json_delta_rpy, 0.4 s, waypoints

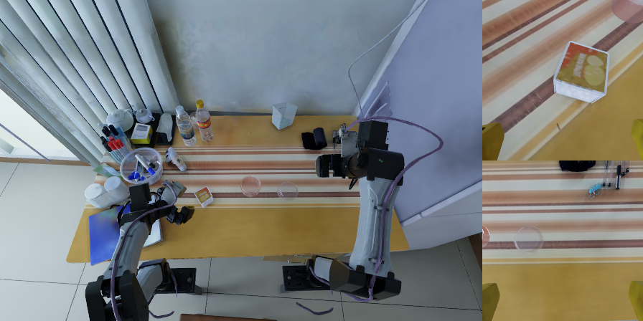R 276 -307 305, 46 -1 -89, -1 -100 1, 94. L 258 204 95, 53 -52 -67, -65 -76 8, 90. Camera -80 -13 971, 50 0 -87, -2 -100 -1

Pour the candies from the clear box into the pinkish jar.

{"left": {"position": {"x": 7.6, "y": -20.1, "z": -12.0}, "rotation": {"roll": -1.9, "pitch": -7.8, "yaw": -7.8}, "grip": 0.95}}
